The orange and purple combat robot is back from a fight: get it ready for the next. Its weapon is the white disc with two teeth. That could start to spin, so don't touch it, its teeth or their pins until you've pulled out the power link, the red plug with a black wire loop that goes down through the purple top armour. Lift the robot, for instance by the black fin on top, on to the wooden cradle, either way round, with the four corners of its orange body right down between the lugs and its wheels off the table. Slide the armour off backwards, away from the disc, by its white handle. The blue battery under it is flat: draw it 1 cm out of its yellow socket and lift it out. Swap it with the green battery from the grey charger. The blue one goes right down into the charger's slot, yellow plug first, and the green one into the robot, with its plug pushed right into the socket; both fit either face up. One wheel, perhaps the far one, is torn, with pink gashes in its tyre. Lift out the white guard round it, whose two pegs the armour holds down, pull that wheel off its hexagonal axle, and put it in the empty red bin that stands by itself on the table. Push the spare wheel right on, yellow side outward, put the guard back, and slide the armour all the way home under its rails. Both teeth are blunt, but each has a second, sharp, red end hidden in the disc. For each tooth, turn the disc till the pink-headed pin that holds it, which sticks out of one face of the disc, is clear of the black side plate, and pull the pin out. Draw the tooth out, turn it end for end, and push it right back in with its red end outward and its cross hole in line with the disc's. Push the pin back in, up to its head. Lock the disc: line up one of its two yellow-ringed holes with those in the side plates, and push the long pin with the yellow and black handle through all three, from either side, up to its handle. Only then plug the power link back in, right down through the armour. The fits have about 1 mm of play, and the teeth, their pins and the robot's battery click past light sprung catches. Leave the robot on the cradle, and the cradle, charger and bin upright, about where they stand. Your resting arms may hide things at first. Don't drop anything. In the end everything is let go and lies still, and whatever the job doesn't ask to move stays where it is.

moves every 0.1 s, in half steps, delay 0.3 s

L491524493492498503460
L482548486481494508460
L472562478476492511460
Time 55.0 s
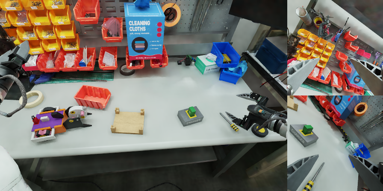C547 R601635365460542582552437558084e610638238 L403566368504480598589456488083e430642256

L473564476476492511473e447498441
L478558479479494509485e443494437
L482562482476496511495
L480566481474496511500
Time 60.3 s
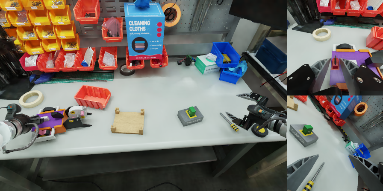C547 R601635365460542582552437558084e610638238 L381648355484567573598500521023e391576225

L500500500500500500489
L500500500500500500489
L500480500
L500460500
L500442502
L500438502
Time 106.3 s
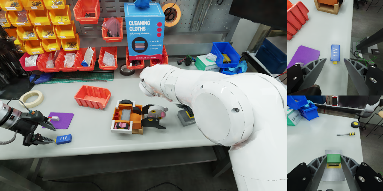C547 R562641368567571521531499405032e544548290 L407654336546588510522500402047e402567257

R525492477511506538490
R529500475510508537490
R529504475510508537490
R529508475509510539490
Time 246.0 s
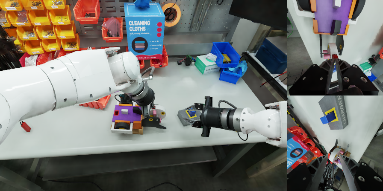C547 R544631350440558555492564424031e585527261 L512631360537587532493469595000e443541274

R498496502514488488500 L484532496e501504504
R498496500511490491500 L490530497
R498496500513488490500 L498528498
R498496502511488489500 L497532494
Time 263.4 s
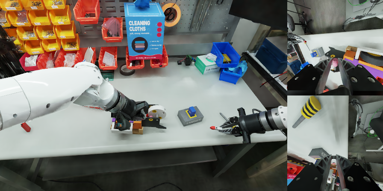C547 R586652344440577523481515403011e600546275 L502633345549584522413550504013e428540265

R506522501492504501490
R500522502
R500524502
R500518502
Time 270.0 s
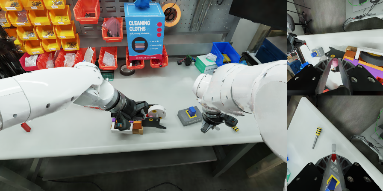C547 R576648349533592523436539434011e550528272 L502633345549584522413550504013e428540265

R482484502524518521490
R479484504523518523490
R479482504523520525490
R481484504523520525490
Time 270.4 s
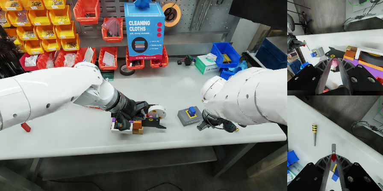C547 R572644350523590536422539452011e555524265 L502633345549584522413550504013e428540265

R481484504521518527490e544490473
R482486502519518528490e549492476
R477484505521518529490
R477486503519518528490
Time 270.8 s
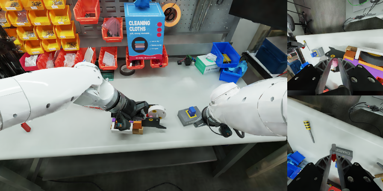C547 R568641352512586549410530470011e561521260 L502633345549584522413550504013e428540265

R477486503518516530490
R477484505518516532490
R479486504516516532490
R479486504514514532490
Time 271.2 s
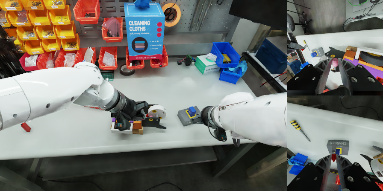C547 R564638353503581559403515483011e568520256 L502633345549584522413550504013e428540265

R477488503514514534490
R475488505514514534490e563518496
R475490503512512536490e565522498
R473488505511510538490
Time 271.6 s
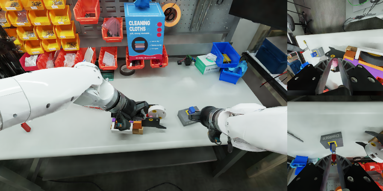C547 R559634355491571570401490497011e579522254 L502633345549584522413550504013e428540265

R477488505511510538490
R475488505510510537490
R475492503510510537490
R473492505510508537490
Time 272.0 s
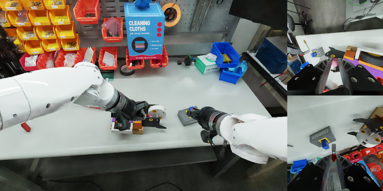C547 R554631356480560577406465502011e591527254 L502633345549584522413550504013e428540265

R473496503507506539490
R475494505507506539490
R475496503505506539490
R473498503505504539490
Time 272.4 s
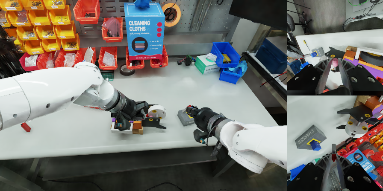C547 R549629358470547583419441504011e602535256 L502633345549584522413550504013e428540265

R471496505505502539490
R473502505504502533490
R475506505503500523490e530558516
R477506503502500516490
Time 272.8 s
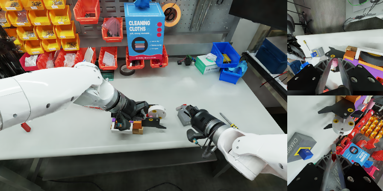C547 R544628358461535585439421504011e612547259 L502633345549584522413550504013e428540265

R485502504503500512490
R486502502503500506490
R488504503
R484504502
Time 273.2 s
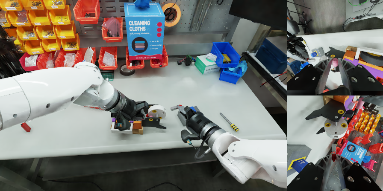C547 R540630359457528586450414503011e617556262 L502633345549584522413550504013e428540265

R486504502
R490500503
R494498501
hold
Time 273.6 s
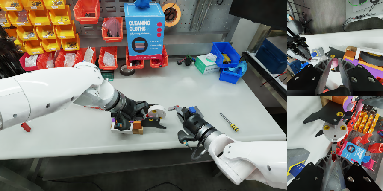C547 R538631359457527586451413503011e617559264 L502633345549584522413550504013e428540265

hold
hold
hold
R498498500
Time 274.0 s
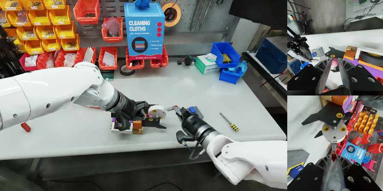C547 R537631359457527586450413502011e617559265 L502633345549584522413550504013e428540265

R496500500
R492502499
R492504499
R490504501
R488506501
R492504501
R492504501
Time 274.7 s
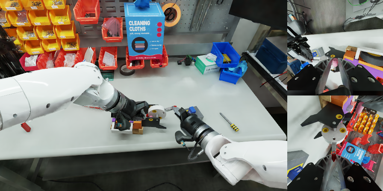C547 R535632359457527586450413502011e616560267 L502633345549584522413550504013e428540265

R490504503
R490504501
R490506499
R490506501
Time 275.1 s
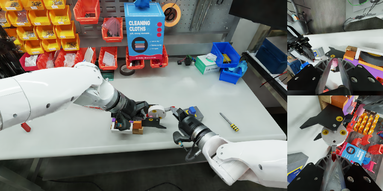C547 R534633359457527586450413502011e615561269 L502633345549584522413550504013e428540265

R490504501
R490504501
R488506501
R492504499
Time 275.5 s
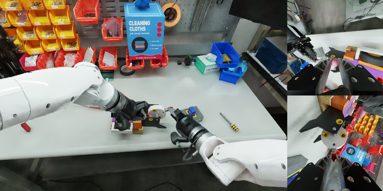C547 R531634359457527586450413502011e614562271 L502633345549584522413550504013e428540265

R492504499
R488506501
R490506501
R490506501e499514508
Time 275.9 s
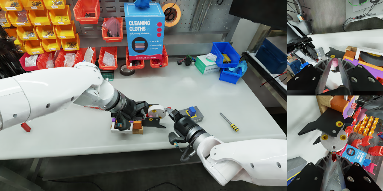C547 R530635359457527586450413502011e613563273 L502633345549584522413550504013e428540265

R490506501e499516510
R492504499
hold
hold
